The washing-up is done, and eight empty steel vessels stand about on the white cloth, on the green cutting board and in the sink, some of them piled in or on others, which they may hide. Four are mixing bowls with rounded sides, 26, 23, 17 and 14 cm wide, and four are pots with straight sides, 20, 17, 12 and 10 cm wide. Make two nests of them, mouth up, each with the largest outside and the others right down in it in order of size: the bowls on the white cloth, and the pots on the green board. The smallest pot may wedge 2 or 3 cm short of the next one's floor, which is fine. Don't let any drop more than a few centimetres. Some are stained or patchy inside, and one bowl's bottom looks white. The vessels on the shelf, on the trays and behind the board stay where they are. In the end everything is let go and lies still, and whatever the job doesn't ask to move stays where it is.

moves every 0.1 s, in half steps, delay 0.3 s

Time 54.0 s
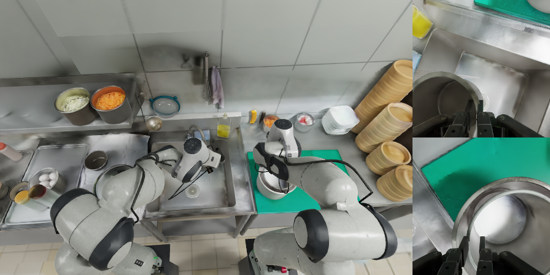C556 R586760376507600497589493454019e583641269 L509756376516596524541516410010e433641277

R667444477498498502506 L679444476498506500490
R665442480496498502506 L679444476496506500490
R663442482496498500509 L681442476496506502490
R662442484 L681440476496506502490
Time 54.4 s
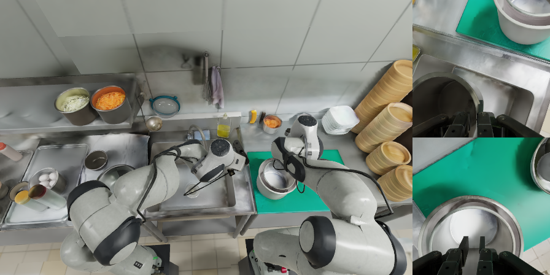C556 R614751372506600498588493454022e585641264 L538749368517596524538516409010e439644284

R666448489496498500505 L683438476498506502490
R670452491494498499500 L685438474498506502490
R674456493492498499506 L685444474
R675458498490498499500 L687450475496504500490
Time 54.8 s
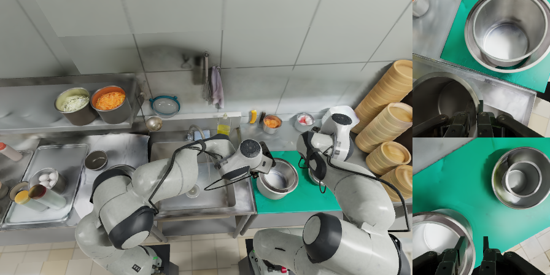C556 R639742368506600500588495454029e586642264 L565743362518596522534515407010e450650293

R667460503490498501506 L681470480496504500490
R658462508490500503500 L672490485498504500490
R627470513492500503506 L629516497
R601478518492498503500 L588532505
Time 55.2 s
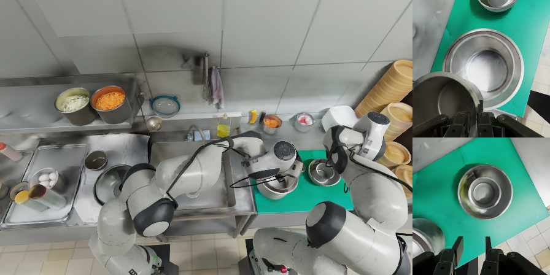C556 R665735364508600500589493454035e589641271 L591739355519596521531514406010e465661300

R556490524492498503500 L545518515
R524498524494498503500 L516492520
R504500524495498506500 L500468522
R494502521497498506500 L496454518
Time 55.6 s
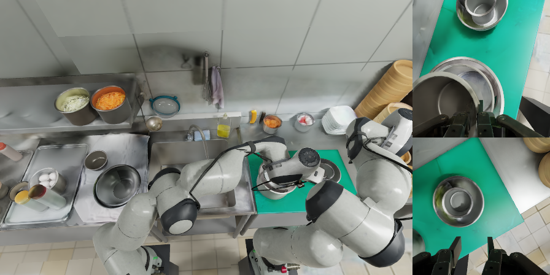C556 R681731362509600498588491454040e591641280 L605748352519596519530513405010e476672303

R490500521499498506500 L493454513
R490498519499498506500 L493460509
R494500518 L493466505
R497500514 L494478499
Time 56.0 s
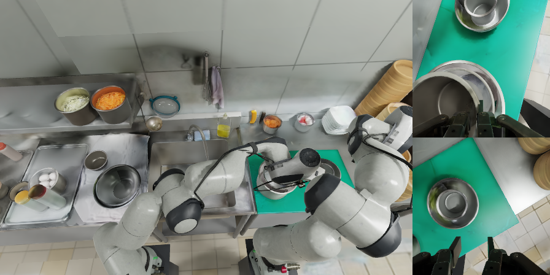C556 R682732363508600497588491454040e591642284 L606747354519596520531513406010e478674304

R499502510 L494488495
R499502506 L496498496
L496504498
L498506500
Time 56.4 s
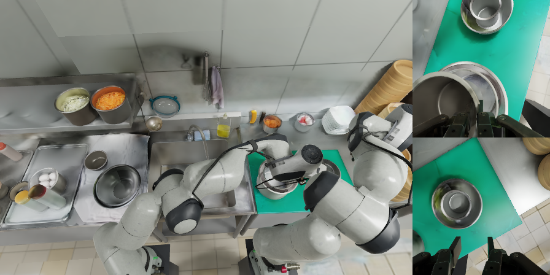C556 R681732366507600496589492455040e591642286 L605743355519596521531514406010e478674304

R498498496 L498506500
R498498496 L498506500
R498498496 L498506500
R496498498 L498504500
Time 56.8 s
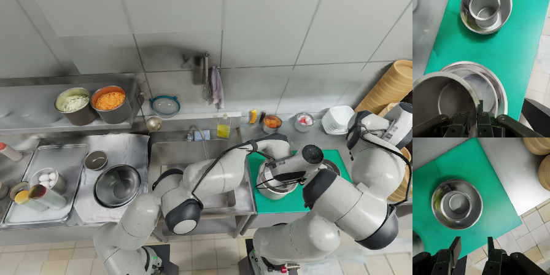C556 R681732366507600496589492455040e591642287 L605743355519596521531514406010e478674304

R496498500
R496498500
R496498500
R496498500
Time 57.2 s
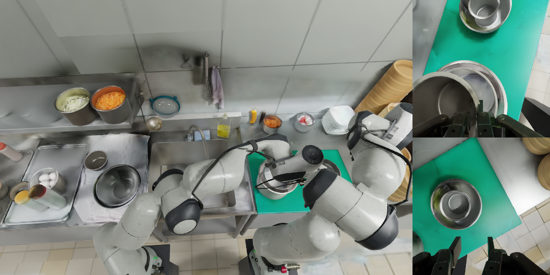C556 R682732366507600496589492454040e591642287 L605743354518596520530514406010e478674304

R481516508502494502500 L498522504
R466534519502490502500 L493544505
R438570534502482502500 L491568507
R419600546502476500500 L491584509498500496490
R406626555502472500500 L493590509493500493490
R400642556502470502500 L495592510489498493490
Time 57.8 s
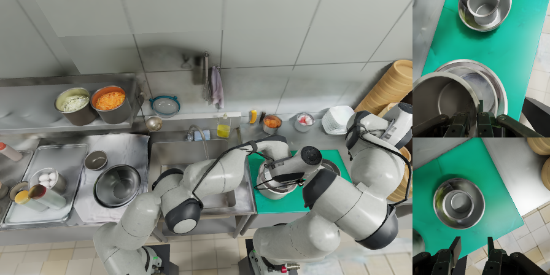C556 R677737369505600496591493460040e591642288 L604749355518596520530514406010e477674305

R413648550502474502500 L499592510485498490490
R429652543500476500500 L503590506483498490490
R461632530498484498500 L506580501481498490490
R482612520498490496500 L509572495481498490490
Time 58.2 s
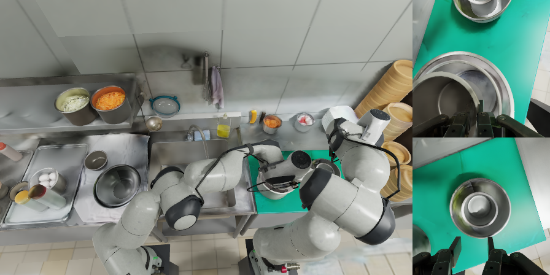C556 R661755377504600499596496473040e590643292 L602763357520596517530511405010e476676308

R499570512498494496500 L511554491485498490490
R507538507 L513542491489498493490
R508516505 L513524489490500495490
R506508505 L513512489490500495490
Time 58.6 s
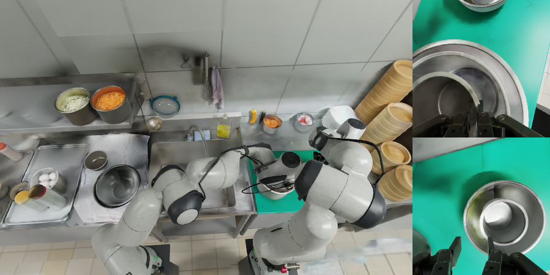C556 R656770379504600498598496479040e589644299 L601774359522597513530506405010e477679311

R506506505 L513504491492500495490
R506506505 L513500491492498495490
R506506503 L513500491492498495514
R504508502 L513500491492498495512
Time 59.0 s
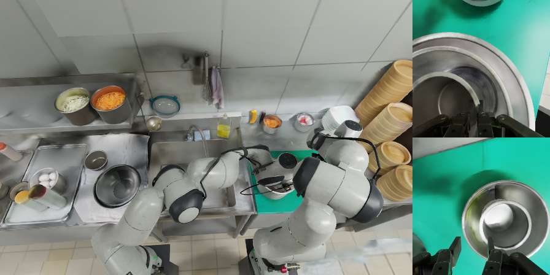C556 R657771379504600498598496479040e589645301 L601776358522597512530505405010e477680312

R502508500 L513500493494500495512
R502508498 L509504495
R502506498 L496480496
L486456495
